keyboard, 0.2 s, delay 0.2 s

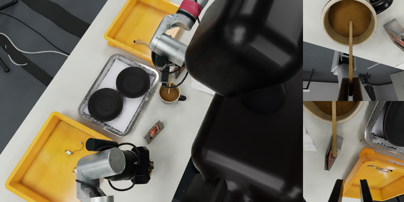R 66 822 458, 5 93 35, -99 0 14, 26. L -5 806 29, 54 84 3, -5 0 100, 4. Camera 959, 0 95 31, 100 0 0

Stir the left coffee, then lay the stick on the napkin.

R> x1 L> r7 x4
